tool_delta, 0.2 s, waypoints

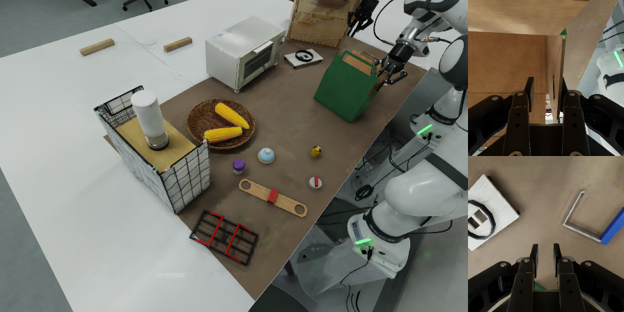R 647 549 1193, -20 97 -15, 97 17 -18, 21. L 612 546 755, -44 77 -46, 71 -2 -71, 29. Camera 716, 5 82 57, 100 -6 0

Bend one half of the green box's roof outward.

R500500500500500500499 L469497460505499503501
